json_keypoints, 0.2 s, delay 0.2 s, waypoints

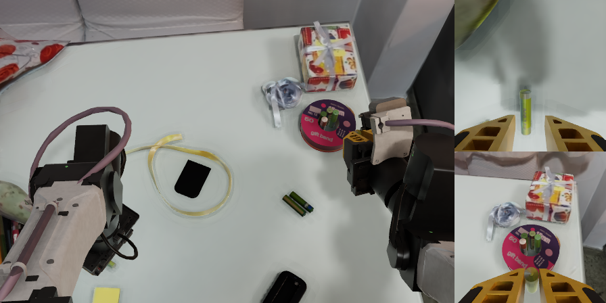R 417 -197 109, 89 16 -43, 18 -98 0, 9. L 307 198 36, 5 18 -98, 80 -60 -7, 22. Camera 60 32 786, 46 -4 -89, -9 -100 0
{"right": {"points": [310.9, -216.3, 161.0, 414.7, -182.6, 109.0, 419.9, -211.4, 109.0]}, "left": {"points": [301.7, 176.0, 153.6, 323.8, 185.2, 34.2, 290.5, 210.1, 37.3]}}

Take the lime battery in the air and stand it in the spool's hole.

{"right": {"points": [311.1, -216.5, 161.4, 415.1, -185.4, 109.0, 419.3, -208.7, 108.9]}, "left": {"points": [301.0, 179.2, 152.8, 322.9, 191.6, 33.6, 289.1, 215.7, 37.2]}}
